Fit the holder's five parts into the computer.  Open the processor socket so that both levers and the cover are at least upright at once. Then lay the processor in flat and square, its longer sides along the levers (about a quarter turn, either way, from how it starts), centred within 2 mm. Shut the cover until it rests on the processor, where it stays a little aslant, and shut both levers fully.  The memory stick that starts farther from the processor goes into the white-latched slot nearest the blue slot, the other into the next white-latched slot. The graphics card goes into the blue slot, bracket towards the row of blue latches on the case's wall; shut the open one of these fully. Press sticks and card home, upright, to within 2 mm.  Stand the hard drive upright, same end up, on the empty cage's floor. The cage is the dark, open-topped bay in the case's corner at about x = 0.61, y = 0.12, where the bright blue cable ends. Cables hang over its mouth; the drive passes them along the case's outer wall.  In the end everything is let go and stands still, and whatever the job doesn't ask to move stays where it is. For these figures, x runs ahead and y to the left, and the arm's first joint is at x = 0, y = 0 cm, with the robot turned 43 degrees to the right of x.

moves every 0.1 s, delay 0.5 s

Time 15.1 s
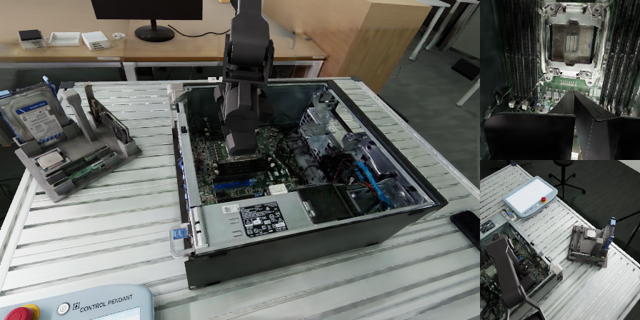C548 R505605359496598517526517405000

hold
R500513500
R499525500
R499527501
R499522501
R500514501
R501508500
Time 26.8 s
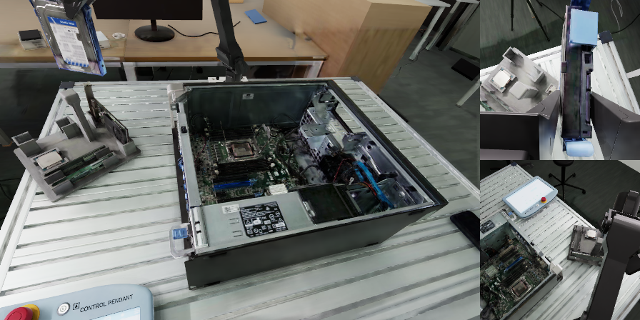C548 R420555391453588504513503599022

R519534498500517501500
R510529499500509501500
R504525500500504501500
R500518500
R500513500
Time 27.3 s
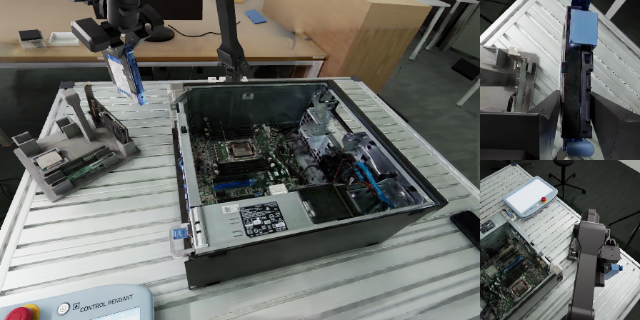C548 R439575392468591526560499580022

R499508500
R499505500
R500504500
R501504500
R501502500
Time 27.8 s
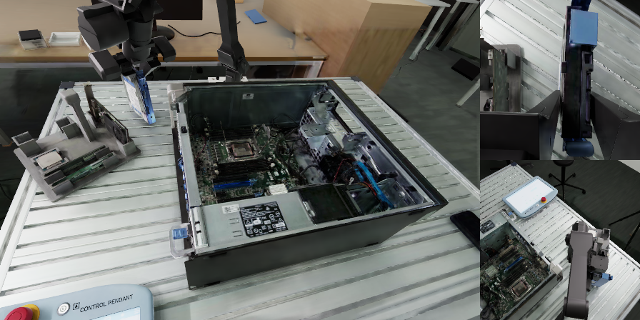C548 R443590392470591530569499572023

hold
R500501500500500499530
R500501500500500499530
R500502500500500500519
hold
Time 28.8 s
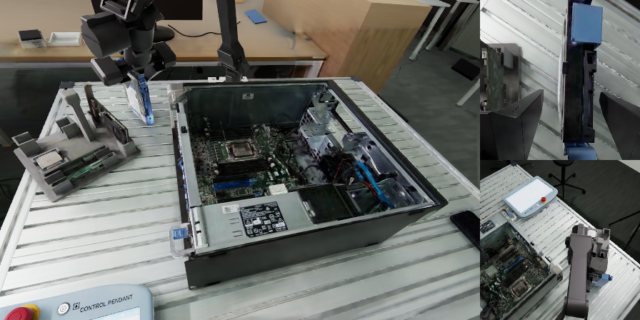C548 R442592392470591530569499572052

R500474500
R500464502498497498500
R499462504496494497500
R496473507490484497500
R493485509486476497500
R490495508485472500500
R490498506486471504500
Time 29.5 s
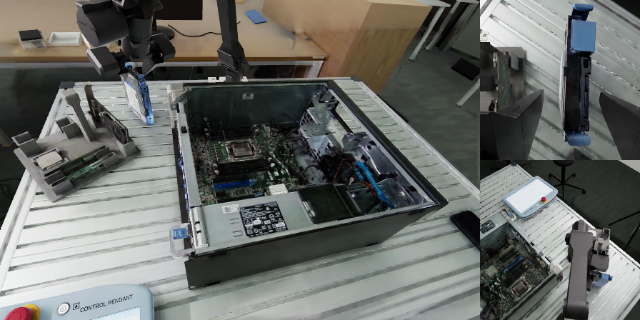C548 R442583392470591529569500573052

R491499506488471509500
R492499507489471512500
R493498506492472516500
R494498507493473518500
R496499507496474520500
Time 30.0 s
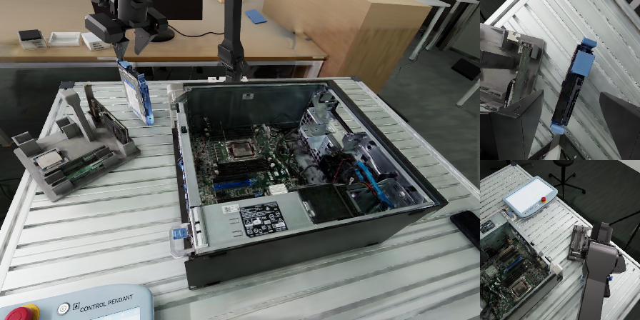C548 R439575396468595500541514590052

R497500508497475521500
R500501508500476523500
R501502509501478524500
R504503509503479525500
R505503509504480526500
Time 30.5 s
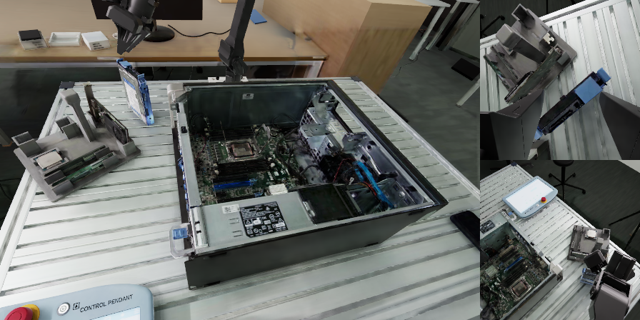C548 R435575400455582466489533594052

R507505508505483524500
R507504507505486521500
R504503504503492512500
R501501501501497504500
hold
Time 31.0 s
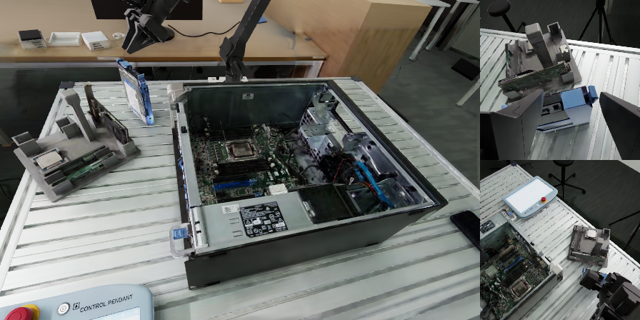C548 R436576404443562445443518580052

hold
hold
hold
R494503492499500500486
R487507485499500500486
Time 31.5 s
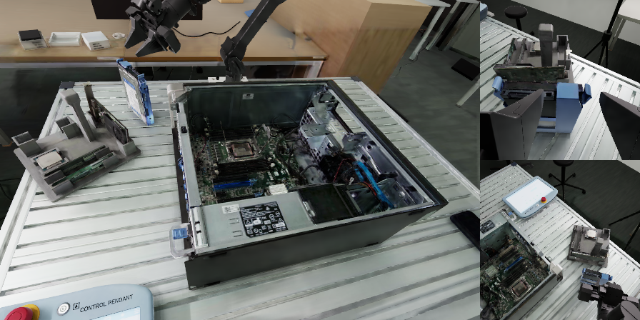C548 R438577406440550438428499569052

R487509484
R489510488
R494511493
R497510497
R499508499
R499506500
R500503500
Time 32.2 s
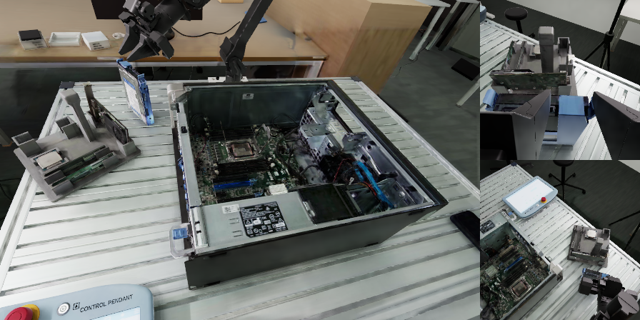C548 R434580401440550438428500569038

R501502500
R501502500500500499473
R500502500500500499473
R501501500500500500487
R500502501501500500489
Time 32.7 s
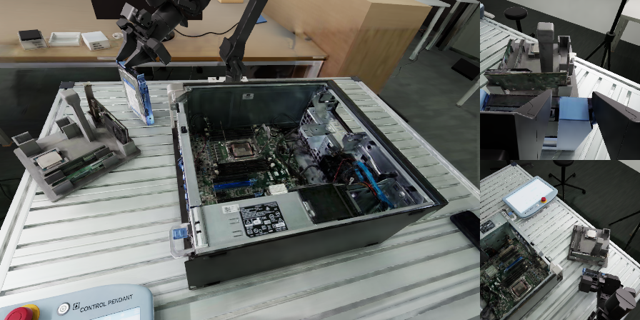C548 R432583400440549437428499569037

R501503500501500499489
R500501500500500499489
hold
hold
hold
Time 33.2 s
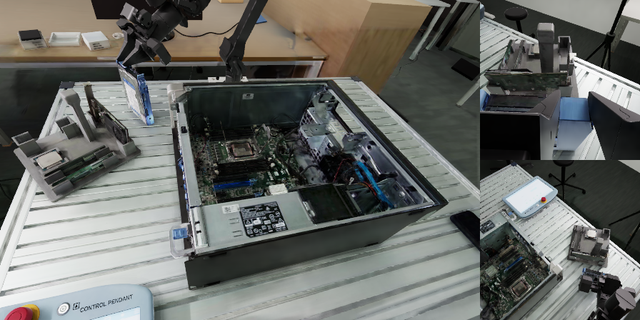C548 R432583400440549437428499569022

hold
hold
hold
hold
hold
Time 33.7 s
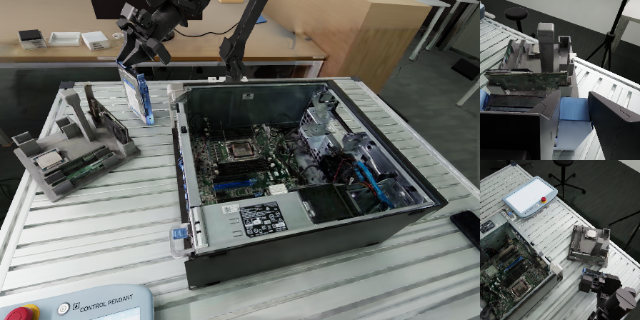C548 R432583400440549437428499569022

R500494500
R501489500
R500481499
R500474499
R499461497
R499454496
R503446494
R506440493
R510437486
R511438481499501502490
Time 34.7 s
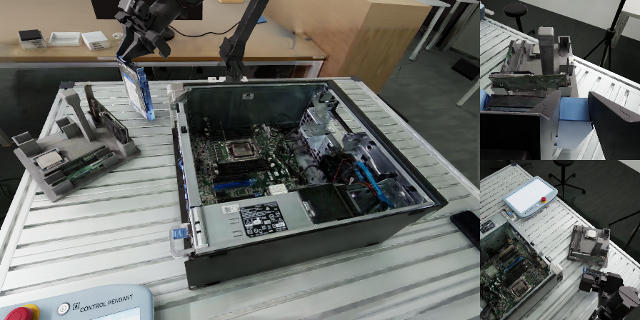C548 R433577400441552439428501570022

R511445470
R511453462
R513461452498498502490
R514467449497496502490
R517474447497492501490
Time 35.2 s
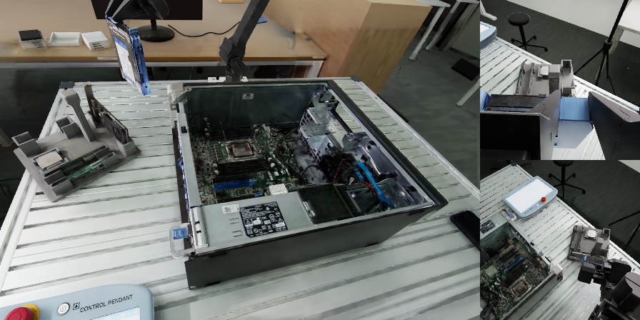C548 R435552395441552439428500570022

R520477447498490501490
R525481446498487501490
R529484447498486501490
R532487449498485501490
R535488450498485502490
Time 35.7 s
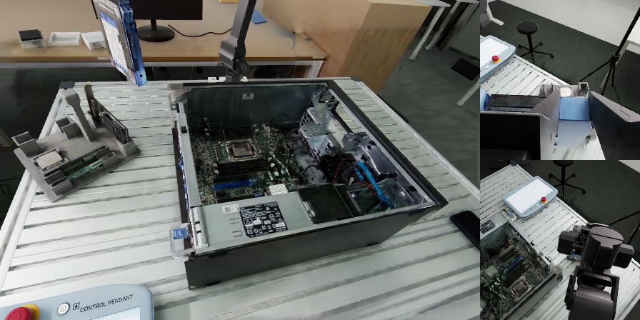C548 R442534373443552437426499567022

R539489454497484502490
R542490456497484502490
R545490459496484501490
R548490462496485502490
R551490466496485501490
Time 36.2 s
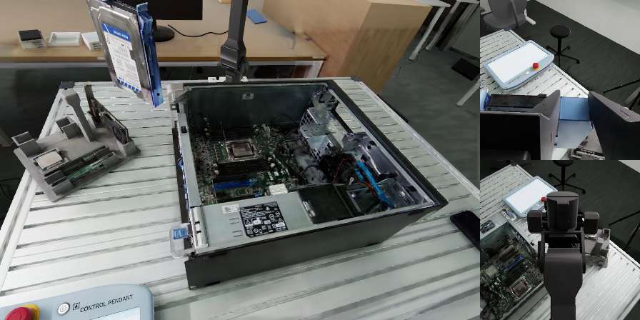C548 R455529346459552425412500548022

R552491468496485501490
R554492471496486501490
R555493474496487501490
R557492478495488501490
R558493480495488500490
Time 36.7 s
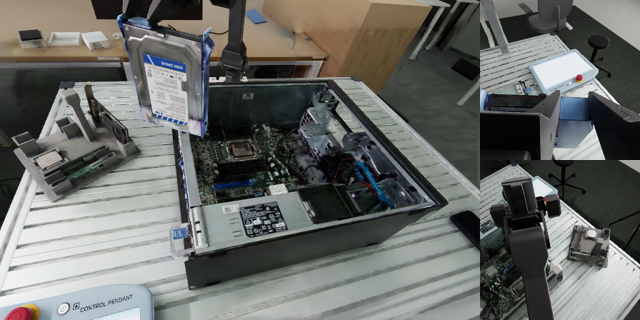C548 R478529325480550416403499523022

R559493484496489499490
R558494487496490499490
R559495490496491498490
R560495491496492498490
R560495495497493497490
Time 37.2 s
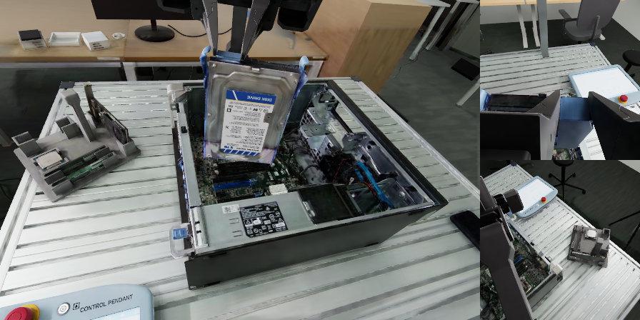C548 R506529311500547412400499500022

R560496497497493496490
R557496500497494496490
R554497502497495496490
R545498504498496496490
R537499504499497496490
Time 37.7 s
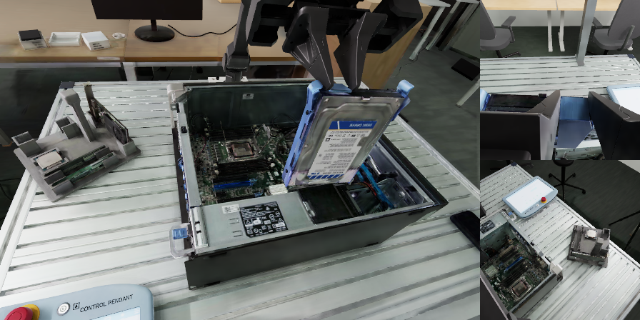C548 R536531305515544412401501484022

R522504499500499496490
R512508496501499496490
R504502497
R501495499
R500490501
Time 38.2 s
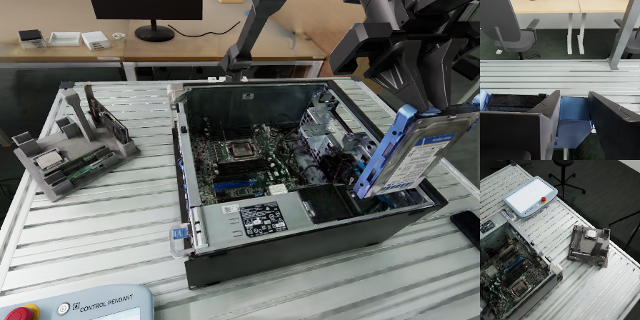C548 R563535305525543413403506475022

R500490501
R500492501
R500491501
R500492501
R500496501
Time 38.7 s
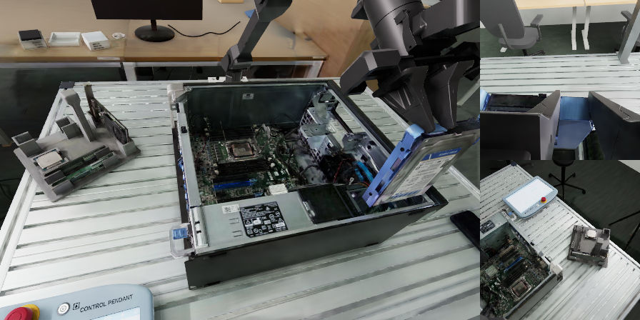C548 R567540304527545415404509475022

hold
hold
hold
R500508498503500500490
R500516496505500500490
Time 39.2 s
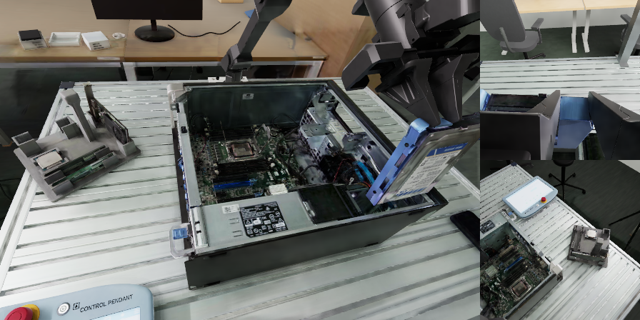C548 R567537304527544414404510474022

R500518495505500500490
R500517495504500500490
R500510497
R500505498
R496503498
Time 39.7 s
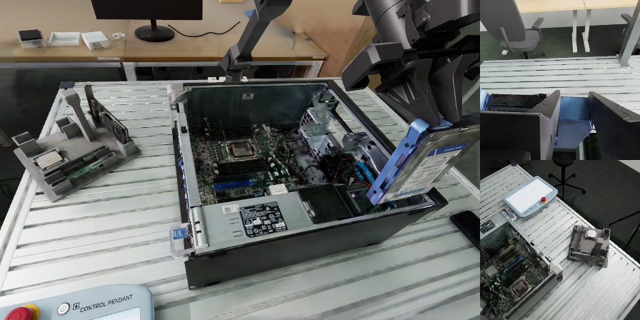C548 R567539304527545415404510474022

R492502498
R492502498
R494501498
R499501499500500502490
R502502500500500504490
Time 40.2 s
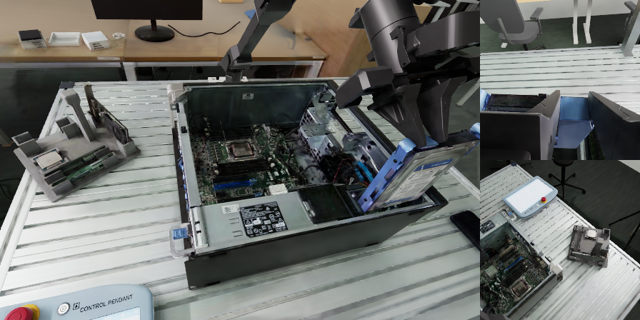C548 R567545302527549417404512475022

R505503501499500505490
R505503501498500505490
R505505500499501505490
R504504500499501505490
R505504500499501504490
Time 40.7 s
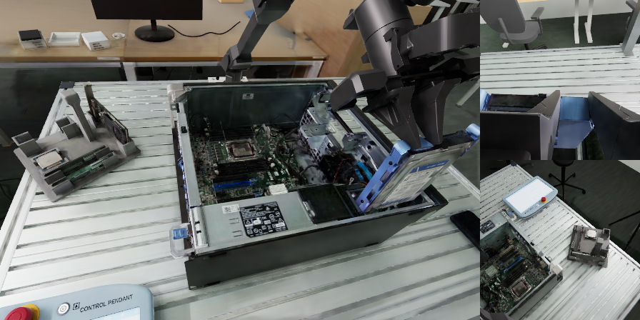C548 R566545302528549418404512474022

R506505500
R505505498499500502490
R505505496
R503505497
R501503499
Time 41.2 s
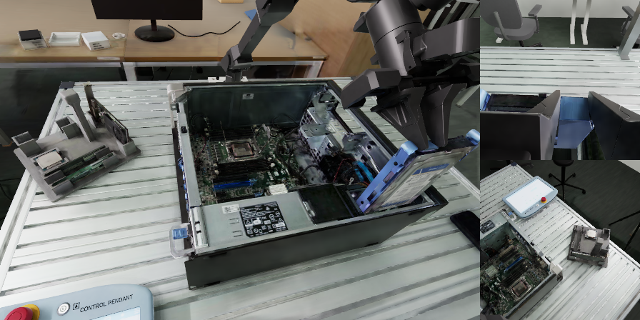C548 R569546302525549416404503474022

hold
hold
hold
hold
R501506498
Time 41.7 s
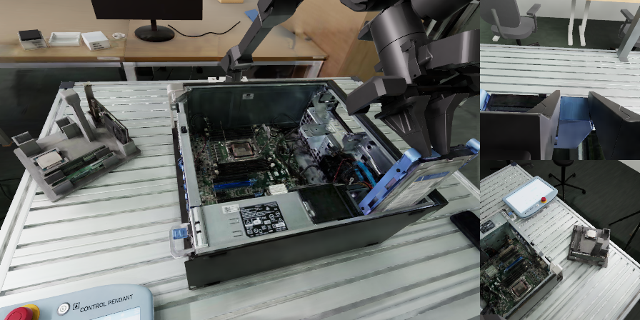C548 R571548301523549416404500474022

R502514496501500501490
R501524495502501501490
R501530496503501501490
R501535496
R500536496502500500490
R501537498
R500535499
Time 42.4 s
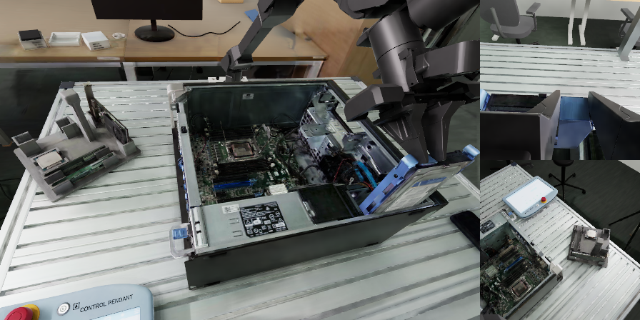C548 R571552300523549416403500474022

R500529500
R501522500
R500515500
R500510500
R499508499
